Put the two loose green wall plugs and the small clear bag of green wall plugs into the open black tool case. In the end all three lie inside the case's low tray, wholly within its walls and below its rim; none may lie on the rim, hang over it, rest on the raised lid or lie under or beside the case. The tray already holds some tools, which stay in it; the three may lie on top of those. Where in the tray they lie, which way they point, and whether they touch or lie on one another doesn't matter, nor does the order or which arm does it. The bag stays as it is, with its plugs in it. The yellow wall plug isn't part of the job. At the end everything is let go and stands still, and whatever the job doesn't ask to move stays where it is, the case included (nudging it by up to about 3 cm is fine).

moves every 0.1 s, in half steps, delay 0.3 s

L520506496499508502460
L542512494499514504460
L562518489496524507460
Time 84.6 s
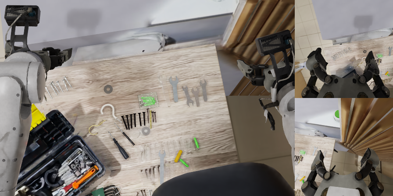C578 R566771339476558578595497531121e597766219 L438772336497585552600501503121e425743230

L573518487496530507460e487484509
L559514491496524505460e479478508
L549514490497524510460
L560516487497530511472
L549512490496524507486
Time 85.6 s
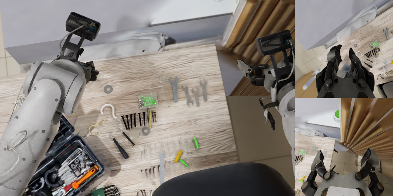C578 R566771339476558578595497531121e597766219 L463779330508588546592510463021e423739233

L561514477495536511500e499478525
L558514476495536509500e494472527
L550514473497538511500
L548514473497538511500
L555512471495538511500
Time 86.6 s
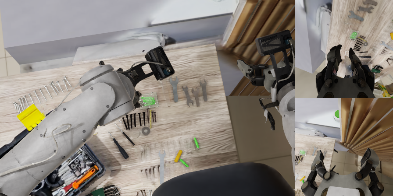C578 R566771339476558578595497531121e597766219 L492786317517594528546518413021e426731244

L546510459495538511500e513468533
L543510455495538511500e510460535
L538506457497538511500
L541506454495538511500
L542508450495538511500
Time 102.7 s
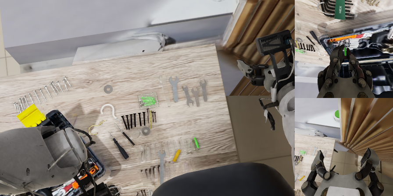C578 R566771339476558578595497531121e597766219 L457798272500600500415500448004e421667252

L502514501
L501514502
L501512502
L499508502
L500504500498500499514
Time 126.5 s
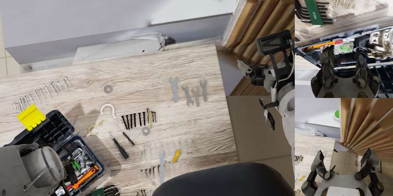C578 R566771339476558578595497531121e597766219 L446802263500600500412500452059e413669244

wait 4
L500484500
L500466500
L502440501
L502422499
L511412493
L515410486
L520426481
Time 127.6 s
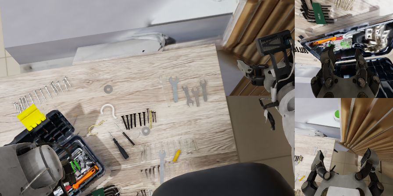C578 R566771339476558578595497531121e597766219 L446794263500600499412499453059e413663240

L520442483
L512470487
L505490497
Le506494502
hold
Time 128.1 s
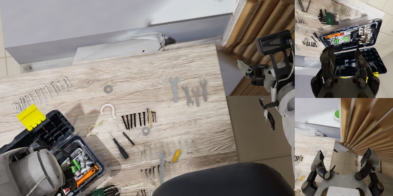C578 R566771339476558578595497531121e597766219 L449776259500600500412500453059e412651228

hold
hold
hold
hold
hold
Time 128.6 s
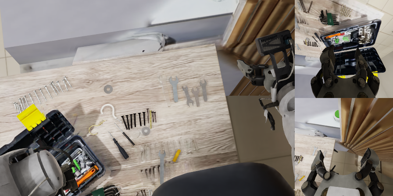C578 R566771339476558578595497531121e597766219 L450775258500600500412500453059e413649228

hold
hold
hold
hold
hold
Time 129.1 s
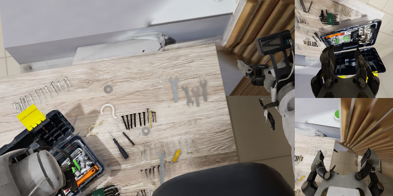C578 R566771339476558578595497531121e597766219 L450775258500600500412500452059e413649228

hold
hold
hold
hold
hold
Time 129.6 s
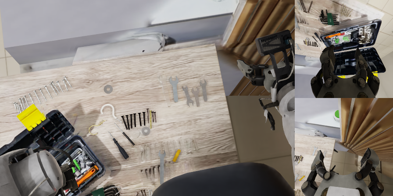C578 R566771339476558578595497531121e597766219 L450775258500600500412500452059e413649228

done
